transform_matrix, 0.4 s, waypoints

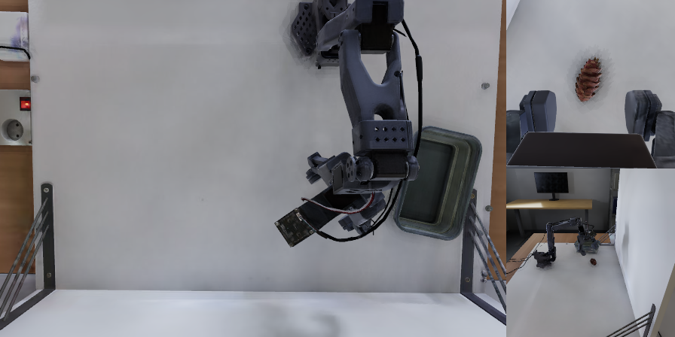R 248 4 93, 30 -3 -95, -79 -57 -23, 65. Camera 173 -120 618, 7 1 -100, -1 100 1
matrix: 0.533 -0.792 0.299 0.248 -0.823 -0.567 -0.034 0.004 0.197 -0.228 -0.954 0.093; gripper: 0.065

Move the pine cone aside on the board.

matrix: 0.304 -0.931 0.200 0.265 -0.948 -0.316 -0.033 0.009 0.094 -0.180 -0.979 0.066; gripper: 0.063
